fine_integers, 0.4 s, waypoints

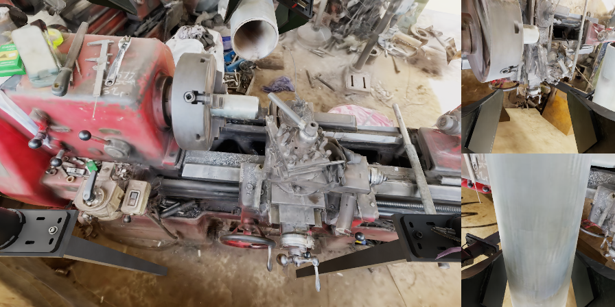R 274 -18 219, 38 45 -81, 4 -88 -47, 66. L 375 173 217, 43 -56 -71, -2 -79 61, 75. Camera -84 7 412, 52 0 -85, 1 -100 0
27437,-1790,21943,-25978,759,-5311,6600,37546,17323,21682,24281,1683,5520,7546

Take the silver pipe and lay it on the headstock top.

26203,4220,21235,-24292,217,-3963,2493,34564,13749,24120,23005,1795,3187,8670
